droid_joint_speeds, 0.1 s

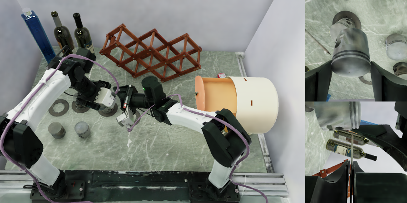R joints 42 102 61 21 -34 -108, 344 94 206, 22 94 -28, -6 30 95, 2. L joints -20 94 89 -73 17 92, 318 177 186, 9 -35 -93, -91 36 -22, 58. Camera -150 -23 944, 52 -3 -85, 0 -100 4

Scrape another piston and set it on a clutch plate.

[0.00, 0.01, 0.00, 0.00, 0.00, 0.00, 1.00, -0.01, -0.01, -0.02, 0.03, -0.02, 0.51, 0.80]
